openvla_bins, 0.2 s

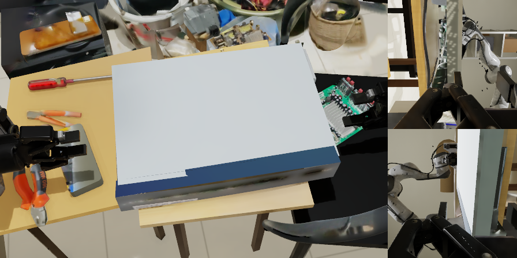R 318 -37 961, -99 14 -3, 5 52 85, 78. L -228 28 927, 99 -15 4, -5 -52 -85, 51. Camera 884, -4 -51 -86

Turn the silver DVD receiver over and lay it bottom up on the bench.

128 128 128 128 128 128 224 128 128 128 128 128 128 144
